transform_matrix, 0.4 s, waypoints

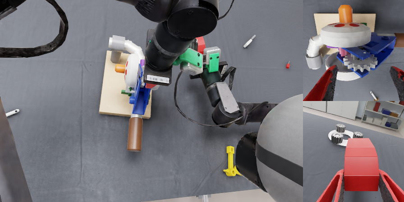R 512 -146 105, 97 4 -24, 9 -97 23, 36. L 373 74 255, 8 0 -100, -99 14 -7, 61. Camera 153 198 700, 31 -25 -92, -10 -97 24
right matrix: 0.222 0.093 0.971 0.512 0.244 -0.969 0.037 -0.146 0.944 0.228 -0.238 0.105; gripper: 0.036
left matrix: -0.143 -0.987 0.075 0.373 -0.990 0.143 0.000 0.074 -0.011 -0.074 -0.997 0.255; gripper: 0.061

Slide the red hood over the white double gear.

right matrix: -0.050 0.230 0.972 0.418 0.388 -0.892 0.232 -0.076 0.920 0.389 -0.045 0.185; gripper: 0.000
left matrix: -0.143 -0.987 0.075 0.373 -0.990 0.143 0.001 0.073 -0.011 -0.074 -0.997 0.254; gripper: 0.063
